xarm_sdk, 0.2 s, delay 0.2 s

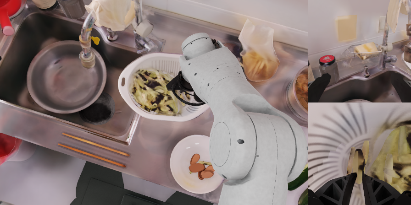R 488 -35 73, 1 4 -100, -60 80 2, 12. L 365 499 281, 83 -49 -26, -51 -86 -1, 82. Camera 173 -25 937, 27 9 -96, 31 -95 0
right.set_servo_cartesian([488.2, -35.2, 73.3, 178.6, 1.8, -143.0])
right.set_gripper_position(124)
left.set_servo_cartesian([364.7, 499.3, 280.6, -178.8, -74.8, -31.8])
left.set_gripper_position(850)

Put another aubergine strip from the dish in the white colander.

right.set_servo_cartesian([481.0, -45.8, 41.0, 179.7, -0.2, -151.4])
right.set_gripper_position(104)
